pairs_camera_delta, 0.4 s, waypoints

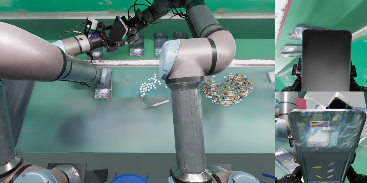R -115 -272 835, -83 55 1, -55 -83 11, 87. L -98 -287 805, 74 -43 51, -55 -82 12, 87. Camera 780, -1 -42 -91

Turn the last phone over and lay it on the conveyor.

R: position x=-1 y=+0 z=-1 rotation rx=+0.1 ry=+0.0 rz=+0.1 grip=-16 | L: position x=-3 y=-1 z=+0 rotation rx=+1.0 ry=-0.9 rz=-2.1 grip=+1
